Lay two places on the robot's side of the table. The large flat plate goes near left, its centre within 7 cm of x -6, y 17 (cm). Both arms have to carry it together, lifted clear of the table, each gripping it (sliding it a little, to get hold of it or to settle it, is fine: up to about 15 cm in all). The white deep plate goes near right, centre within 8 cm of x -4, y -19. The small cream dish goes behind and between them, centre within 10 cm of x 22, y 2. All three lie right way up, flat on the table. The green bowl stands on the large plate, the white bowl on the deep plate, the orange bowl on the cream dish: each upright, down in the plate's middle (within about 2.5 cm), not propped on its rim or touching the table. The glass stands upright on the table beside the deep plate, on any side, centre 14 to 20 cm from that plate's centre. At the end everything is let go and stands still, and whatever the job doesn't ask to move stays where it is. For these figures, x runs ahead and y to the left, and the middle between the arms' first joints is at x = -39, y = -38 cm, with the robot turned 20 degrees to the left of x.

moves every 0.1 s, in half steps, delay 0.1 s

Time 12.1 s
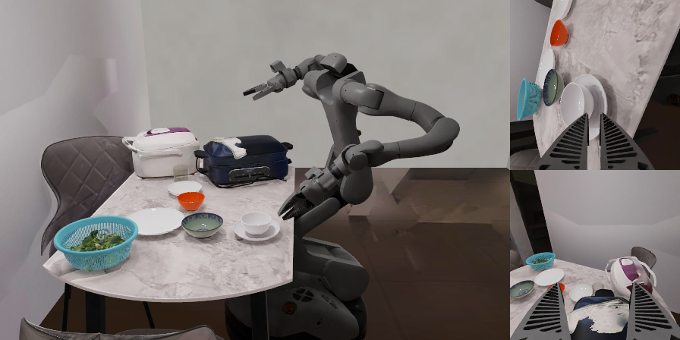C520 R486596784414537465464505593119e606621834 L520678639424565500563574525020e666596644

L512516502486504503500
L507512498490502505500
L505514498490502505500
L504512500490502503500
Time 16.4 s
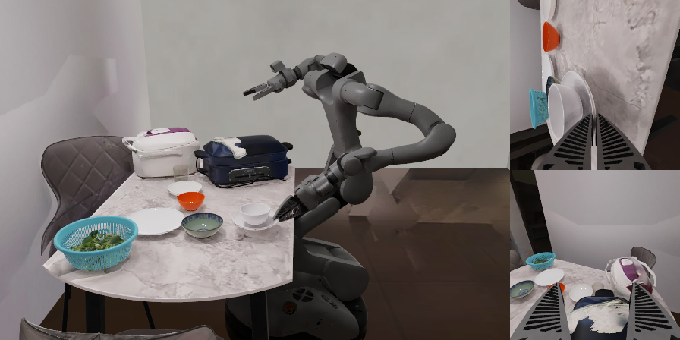C520 R486596784414537465464505593119e606621834 L514683643420560494560580507005e662602641

L488496572500528500495
L487498574500532500495
L486502572500534500495
L486502572500534500495
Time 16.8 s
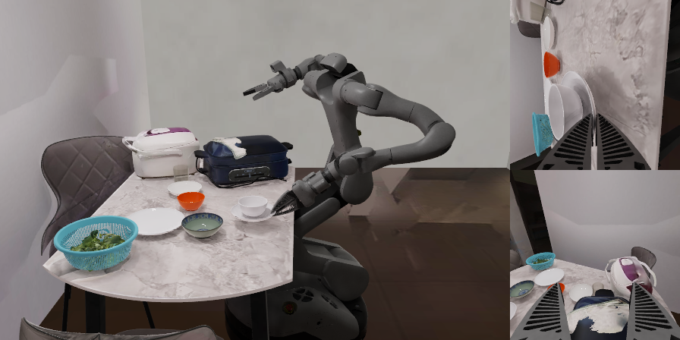C520 R486596784414537465464505593119e606621834 L512683657421560510560580496005e658600636

L482502570499532502495
L480504570499532502495
L481506568500530500495
L482506559499526502495
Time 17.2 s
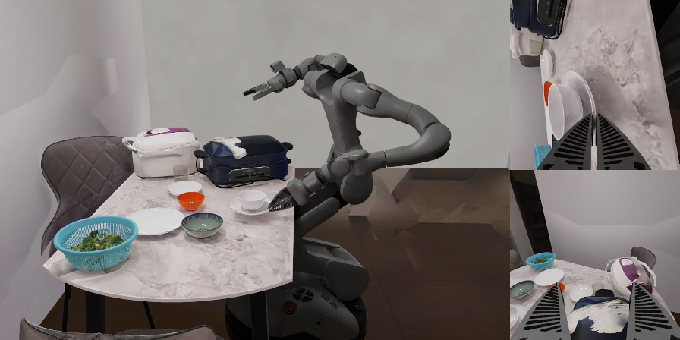C520 R486596784414537465464505593119e606621834 L510684670425560526558580483005e651599628

L486504542499520502495
L488506532499514502495
L489508530502512501495
L489506524499510502495
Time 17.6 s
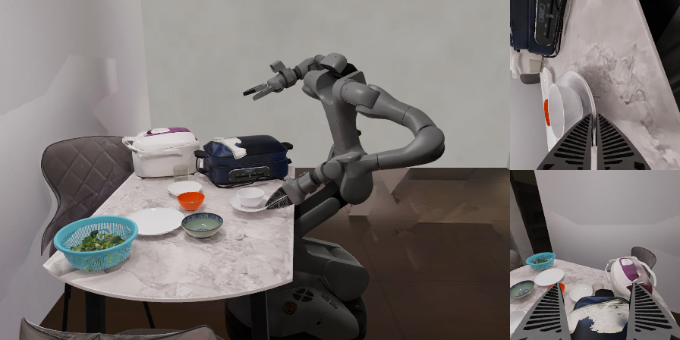C520 R486596784414537465464505593119e606621834 L509686679428560536555580476005e643600623

L491504518499508502495
L493504514
L495506509
L494506504499504502495
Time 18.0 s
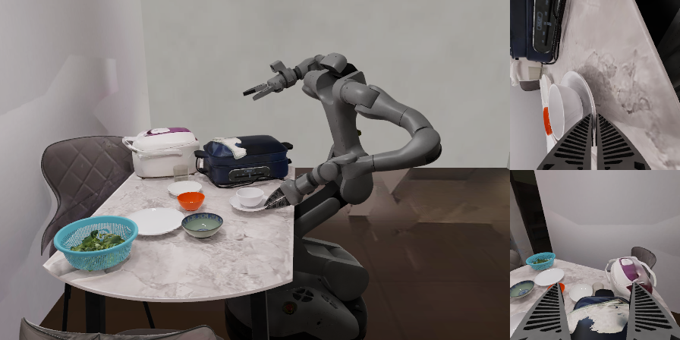C520 R486596784414537465464505593119e606621834 L508688682430560539554580474005e639600621

L496508500
L497508503
L498508506
L497506503
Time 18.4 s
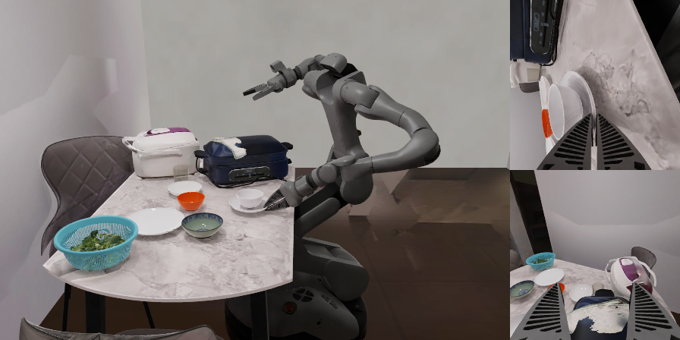C520 R486596784414537465464505593119e606621834 L508690683430560540554580473005e638601620

L496502499500502500514
L496500499500502500513
L498500499500502500511e501506503
Le505506504
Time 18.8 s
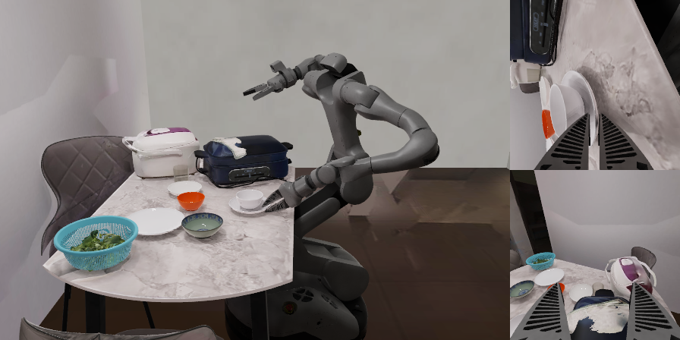C520 R486596784414537465464505593119e606621834 L507690683430559540553580473016e637601620

L502504501
L504504501
hold
hold
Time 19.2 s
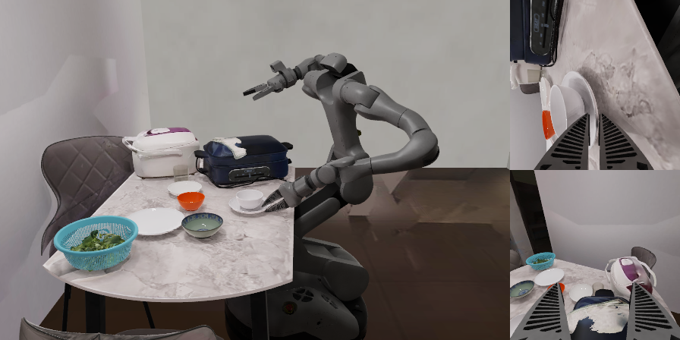C520 R486596784414537465464505593119e606621834 L507690683431559541553580473016e638602620

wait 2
L511490493
L519482488
L522468498506494496500
L516452504508490495500
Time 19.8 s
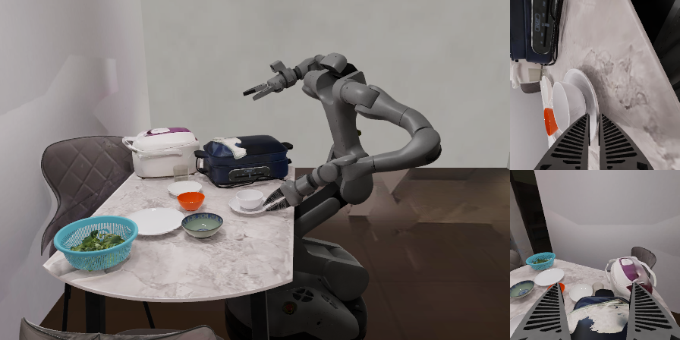C520 R486596784414537465464505593119e606621834 L509687681430560540553580472016e640600621

L495440507513486494500
L480438508516484491500
L463442508514482492500
L450444509514482492500
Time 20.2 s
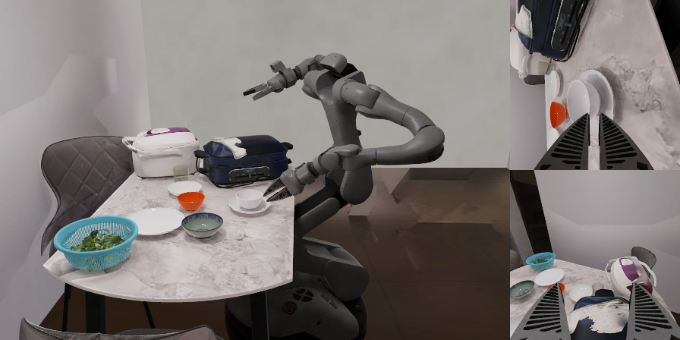C520 R486596784414537465464505593119e606621834 L507676682430560538560579485017e643599622

L442450512515480493500
L434454512514480492500
L429460512514480492500
L423460507513478494500
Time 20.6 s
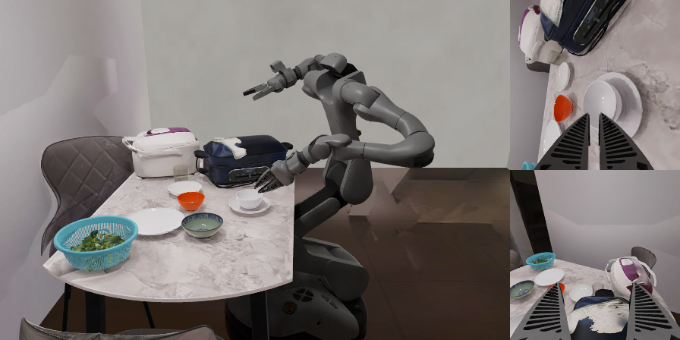C520 R486596784414537465464505593119e606621834 L497669686430562536567574503017e632603618

L419464506513478494506
L412462501512478496506
L406462499511476498506e392572498
L405460503513476499500e388580514
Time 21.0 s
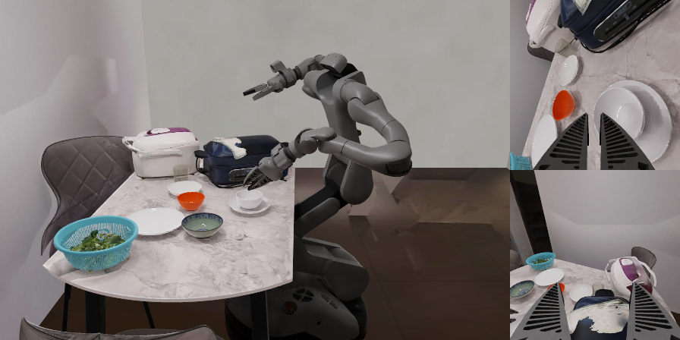C520 R486596784414537465464505593119e606621834 L484668689431565532572566521022e612610613

L407468510516476497505
L410478511517476496500
L416486513517476496505
L420494515517478494500
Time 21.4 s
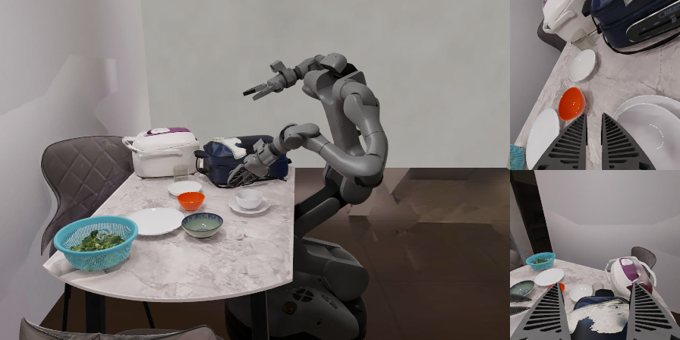C520 R486596784414537465464505593119e606621834 L469666692430565528570559539026e591624618

L425506517517480494500
L428512516515480493500
L455508511510486495500
L460506509508488496500e468524535
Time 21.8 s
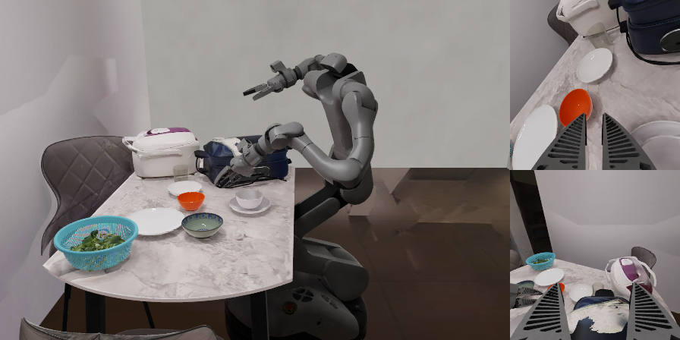C520 R486596784414537465464505593119e606621834 L455668694430566526567550554028e576631625

L463518508508488496500
L467522515508490495500
L479514509506494496500
L482510504505496498500
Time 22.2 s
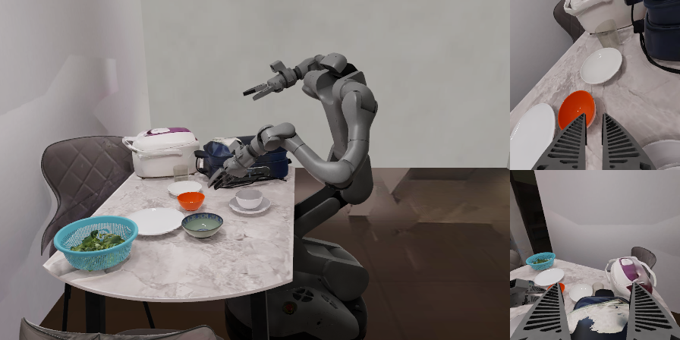C520 R486596784414537465464505593119e606621834 L448671696430567524565546561028e570635631

L482514502505494498500
L485514507503496497500e494520528
L490512509503496497500e496520528
L494512511
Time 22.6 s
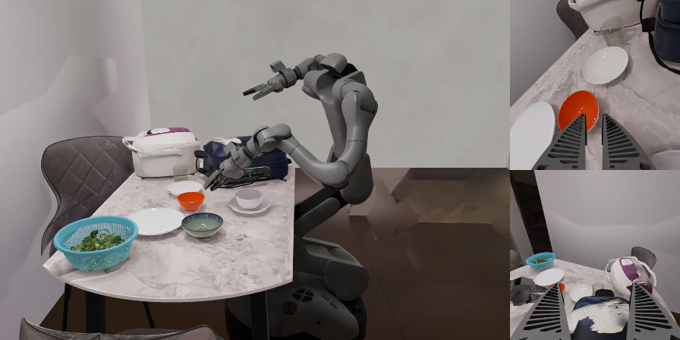C520 R486596784414537465464505593119e606621834 L445673695430568523563544564028e568637635

L493512506503498499500
L490510503
L492508504503498499500
L492508504
